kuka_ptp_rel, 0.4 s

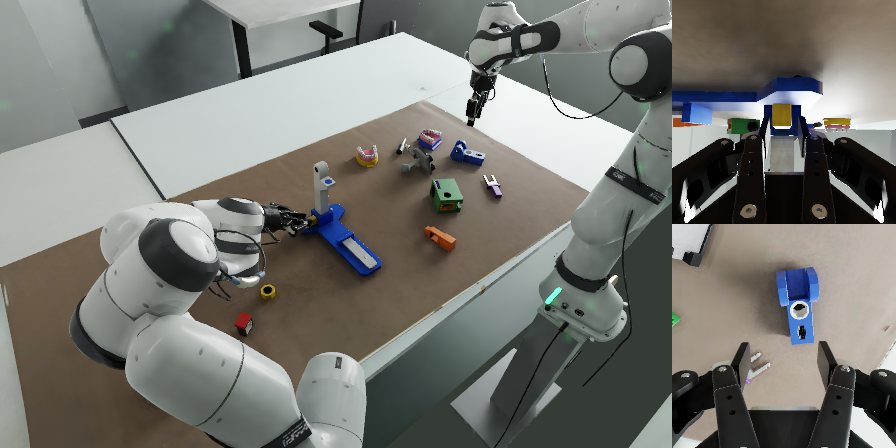R joints -4 -2 -11 -120 -2 117 -32, 515 -543 169, -3 -1 -100, 33 -94 0, 58. L joints 40 44 -66 -121 -39 149 -66, 556 92 50, -1 -86 -50, 100 0 -1, 30. Camera -175 522 868, 57 -42 -70, -59 -81 0

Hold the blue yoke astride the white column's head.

R: PTP_REL {A1 -0.76, A2 2.37, A3 -0.92, A4 -3.99, A5 0.77, A6 7.11, A7 -5.25}
R: GRIP(58.2)
L: PTP_REL {A1 4.23, A2 -2.47, A3 -1.42, A4 -0.84, A5 0.02, A6 -3.46, A7 -0.12}
